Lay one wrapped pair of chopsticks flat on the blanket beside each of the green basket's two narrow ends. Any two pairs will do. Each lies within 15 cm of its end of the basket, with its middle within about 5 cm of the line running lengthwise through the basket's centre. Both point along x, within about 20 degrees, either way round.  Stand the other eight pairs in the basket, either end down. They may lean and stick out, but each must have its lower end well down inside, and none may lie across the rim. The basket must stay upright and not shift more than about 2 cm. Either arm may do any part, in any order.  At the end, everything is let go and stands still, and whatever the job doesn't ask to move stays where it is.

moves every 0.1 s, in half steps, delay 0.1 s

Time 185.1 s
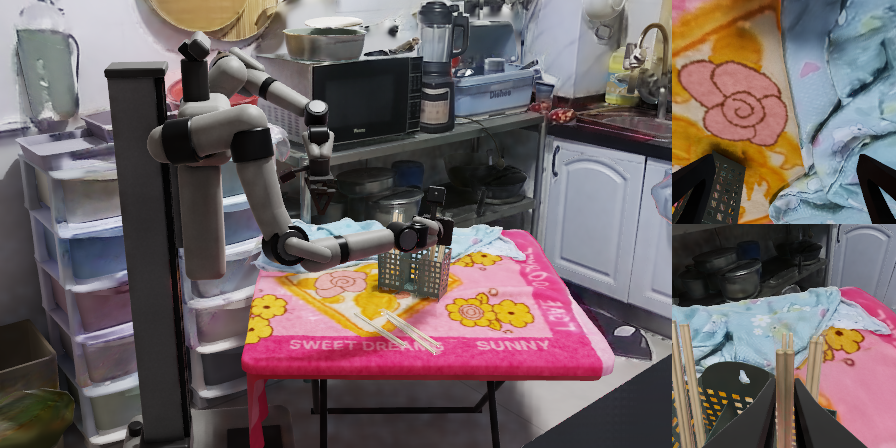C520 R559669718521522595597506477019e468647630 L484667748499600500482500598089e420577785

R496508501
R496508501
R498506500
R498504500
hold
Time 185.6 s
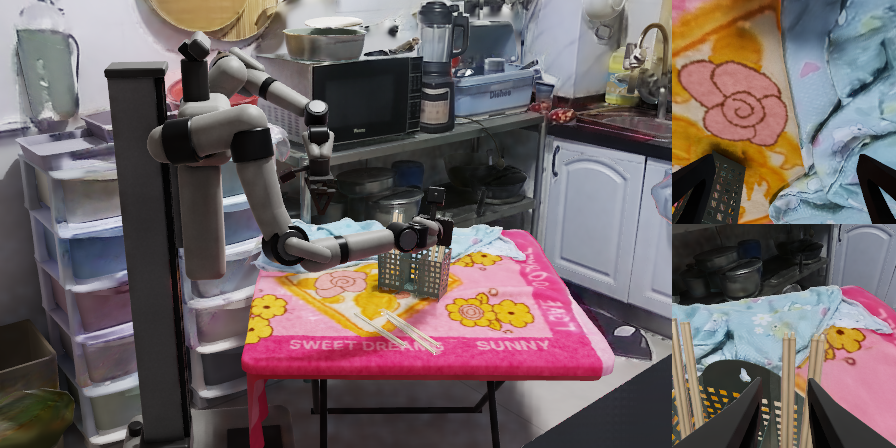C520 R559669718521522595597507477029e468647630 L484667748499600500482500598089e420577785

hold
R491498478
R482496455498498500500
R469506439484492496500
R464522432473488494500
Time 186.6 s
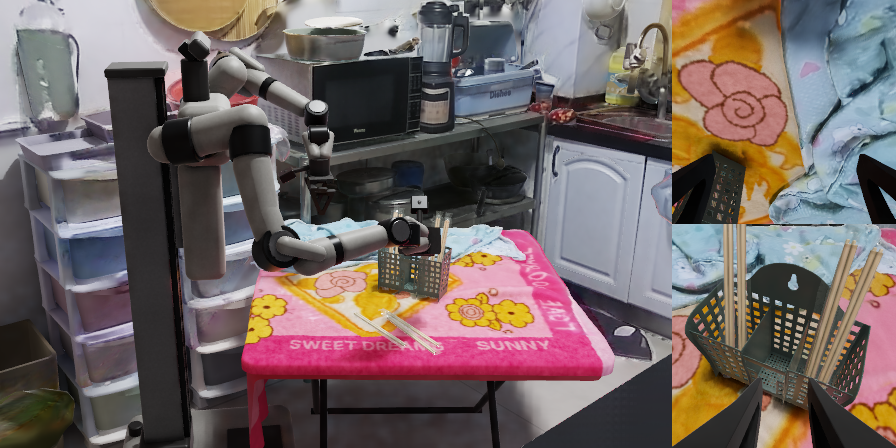C520 R546677701508551586600497493029e465642612 L484667748499600500482500598089e420577785

R468530467463482490489
R472526470463482490493
R478522472465482491500
R480520473465482491500
R479522475465482491500
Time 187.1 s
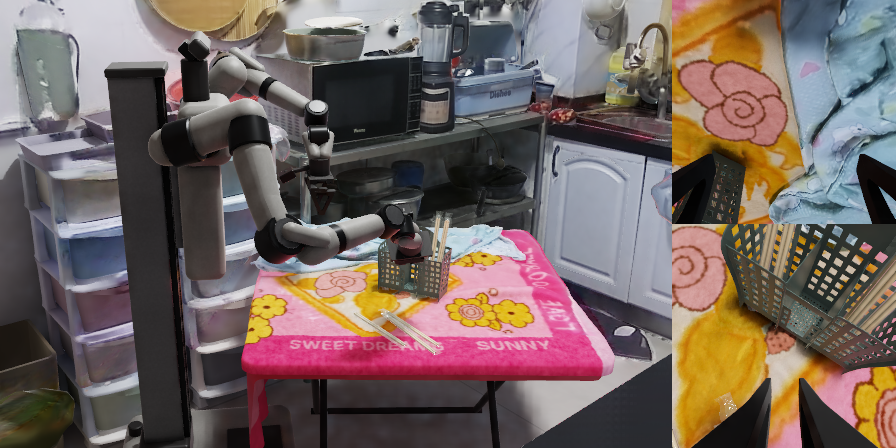C520 R538686694499575566599490512017e468634606 L484667748499600500482500598089e420577785

R481518479465480491500
R485516480465482491500
R489514480465482489500
R489516480465482491500
R488514484467482491500
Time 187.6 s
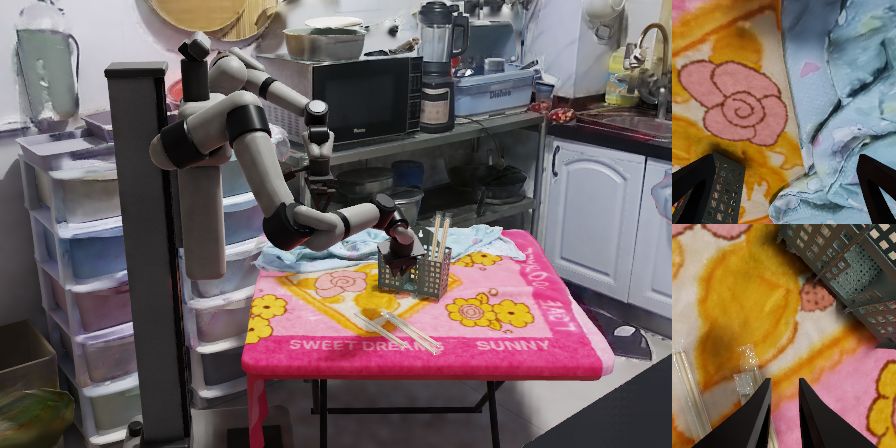C520 R532692689496592539594491531017e473627606 L484667748499600500482500598089e420577785

R492514485467484491500
R492512489467482491500
R494510489465482491500
R497506492471484492500
R499504496481488493500
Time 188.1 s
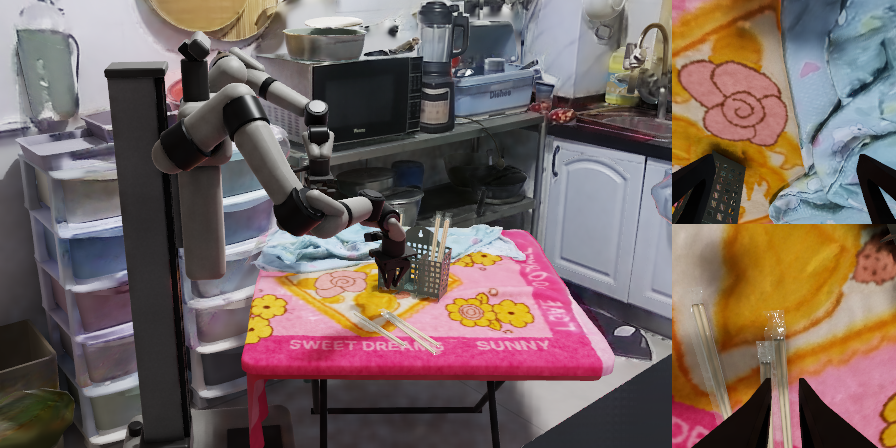C520 R528698684498600509588497548017e477621611 L484667748499600500482500598089e420577785

R499504494485492494500
R499508496492496497500
R502508500
R504510501
R502510502
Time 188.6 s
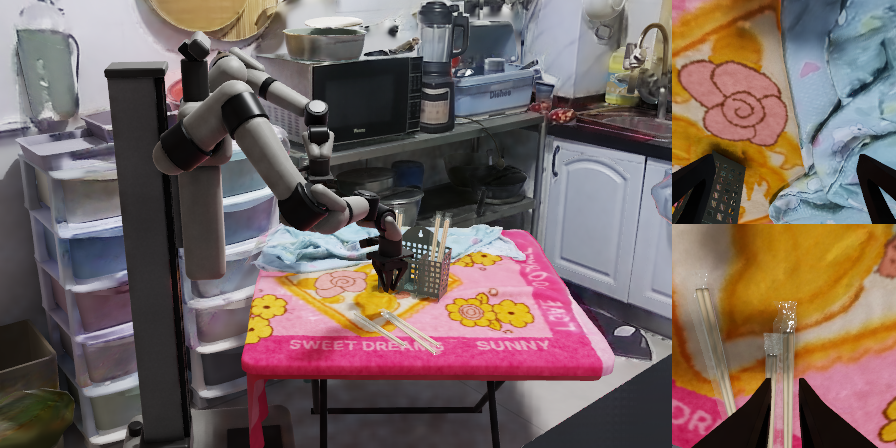C520 R528700683501600499586500552017e479620613 L484667748499600500482500598089e420577785

R503508507
R501506506
R501502504
R501498504
R501498504
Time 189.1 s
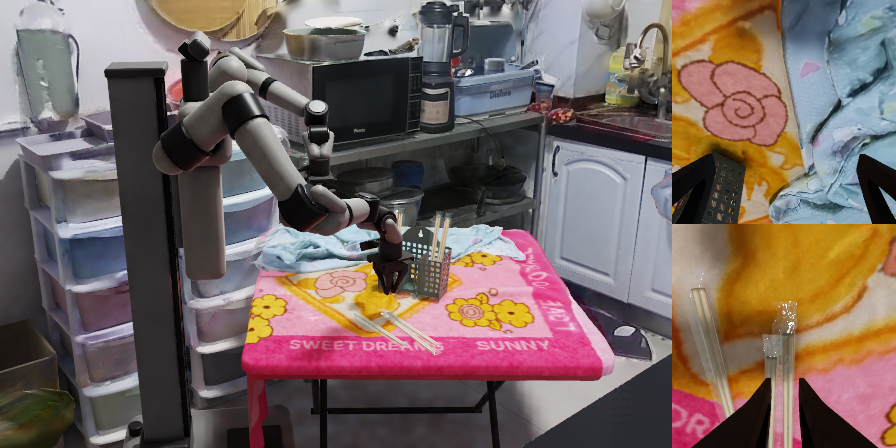C520 R528701683501600499585500552017e479620614 L484667748499600500482500598089e420577785

hold
hold
R506530499
R511558496
R503548494
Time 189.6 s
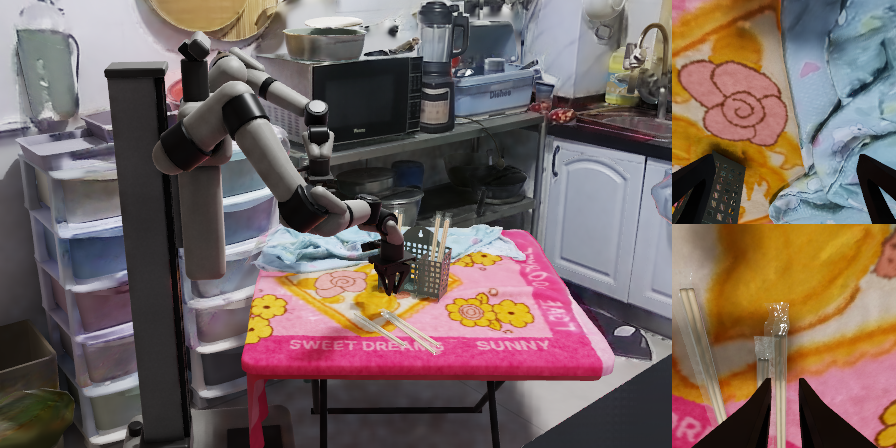C520 R530704683502600500585498552017e479621614 L484667748499600500482500598089e420577785

R494534501
R499530506
R504532503
R498534500
R501520492500502502500
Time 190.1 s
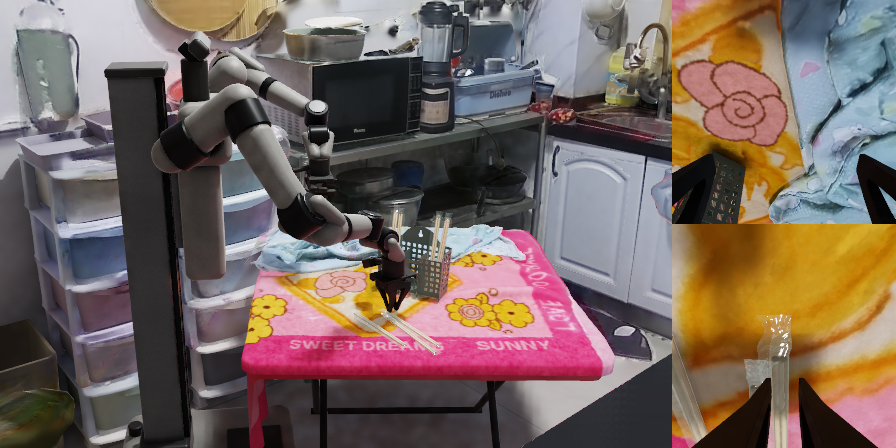C520 R530713682501600499585499552017e478626617 L484667748499600500482500598089e420577785

R508506485
R513498480
R511500479
R509500481
R510498485
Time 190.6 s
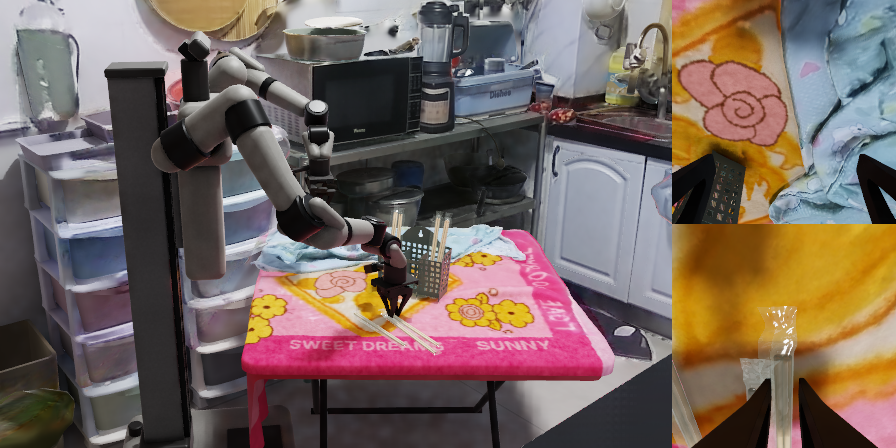C520 R531716680501600500585500552017e477627617 L484667748499600500482500598089e420577785

R510498487
R510498487
R505500495
R500500500
R500500500500500500483
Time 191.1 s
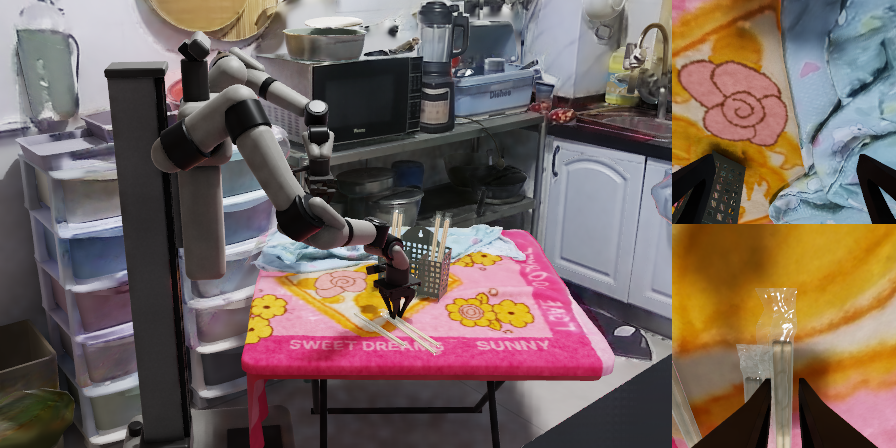C520 R532716678500600500585500552017e477626616 L484667748499600500482500598089e420577785

R500500498498500500483
R500500498498500500492
R502500498500500500492
R500500498500500500492
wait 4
R499472510502502500492
R499444518504504503492
R506412539516508504492
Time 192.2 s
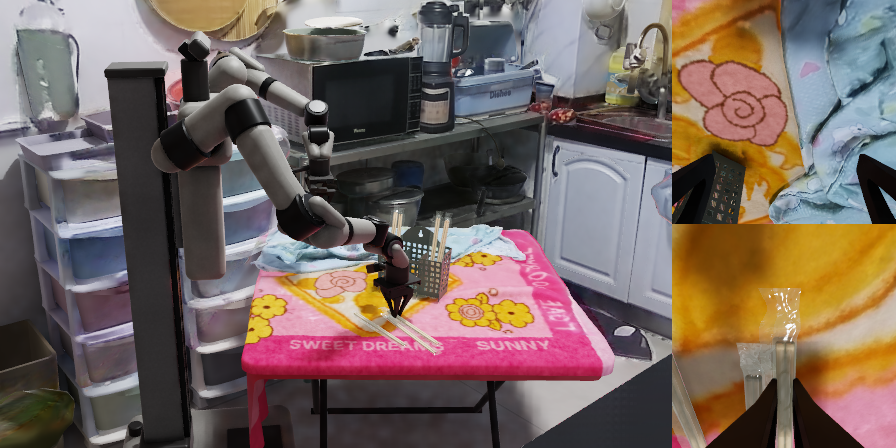C520 R532713679500600501586499551009e478626616 L484667748499600500482500598089e420577785

R510400552526512504492
R514396555532518505492
R510402556533518509492
R508408558533518509492
R505410559533518509492
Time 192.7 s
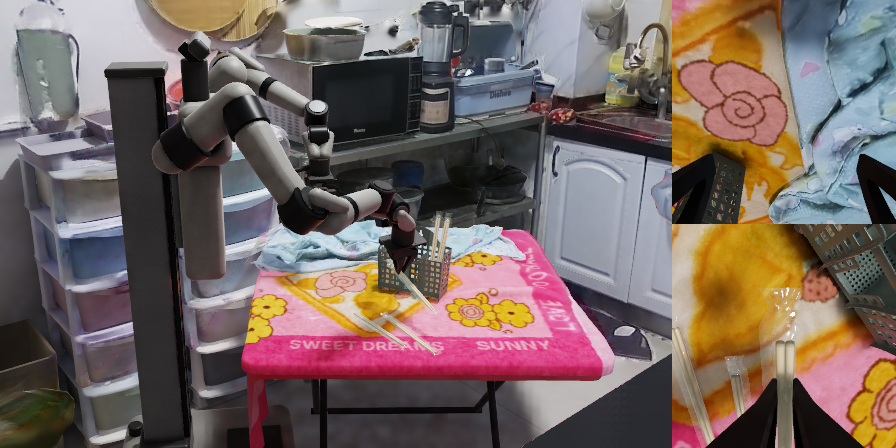C520 R535688693498597525592492539009e479622613 L484667748499600500482500598089e420577785

R505414559535518509492
R504420557535518509492
R502426557535516507492
R502426557537516508492
R505430551537518510492
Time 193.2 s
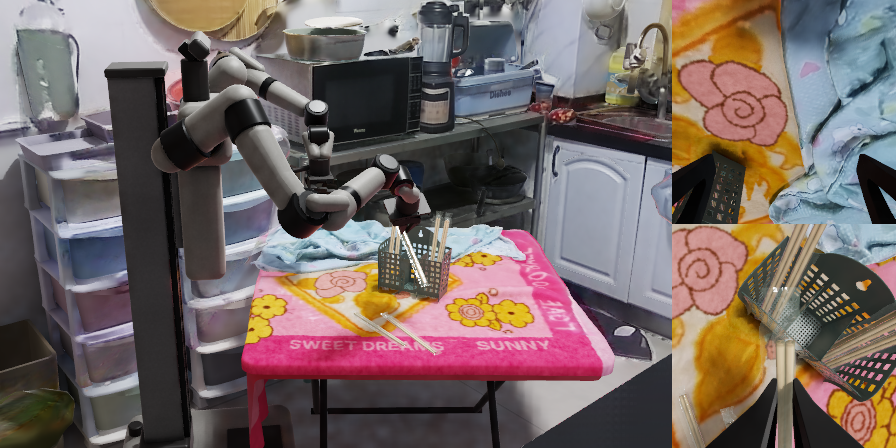C520 R538667706498585553597489521009e479625614 L484667748499600500482500598089e420577785

R503434549535518509492
R503438547535518509492
R501440547537516510492
R502448543537518508492
R500452540537518510492
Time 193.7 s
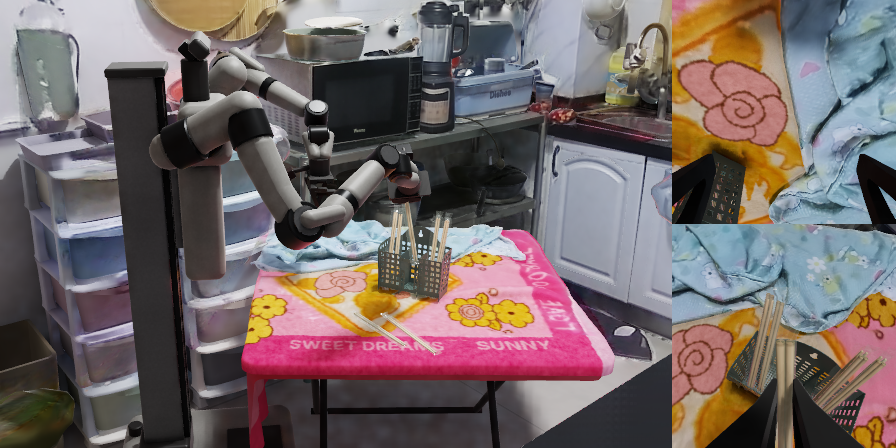C520 R540650718504565576600491502009e476633619 L484667748499600500482500598089e420577785

R497458536537518510492
R499460534535518509492
R497468532535516509492
R498472530537518510492
R496484526529514506492
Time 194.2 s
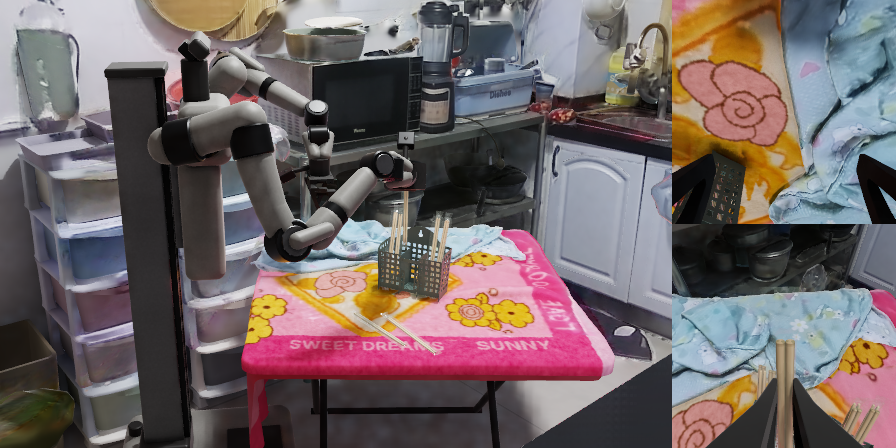C520 R540641726514540591599500485009e469645628 L484667748499600500482500598089e420577785

R493492523519506505492
R495496519512504502492
R496494516510504501492
R496498514508504501492
R496502512506504503492
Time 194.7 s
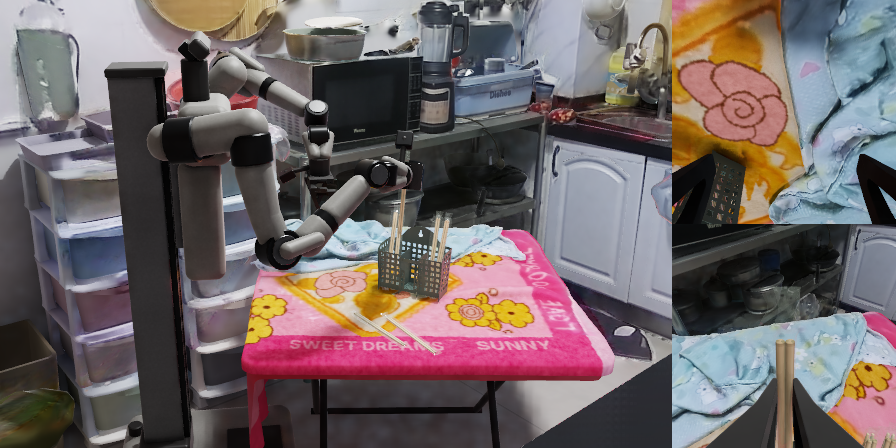C520 R540639731519528594598505479009e464651634 L484667748499600500482500598089e420577785

R496500512506502501492
R496500512508502501492
R497502508506502501492
R497502506
hold
